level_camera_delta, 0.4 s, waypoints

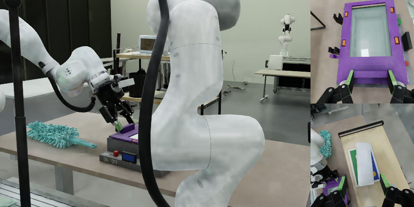R 21 0 1405, -41 83 38, 67 -1 74, 75. L -103 360 1206, 52 78 -34, -54 -1 -84, 71. Camera 458, 0 22 98, 100 0 0

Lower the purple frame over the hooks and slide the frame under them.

R500500500500500500501 L498506501500500500460
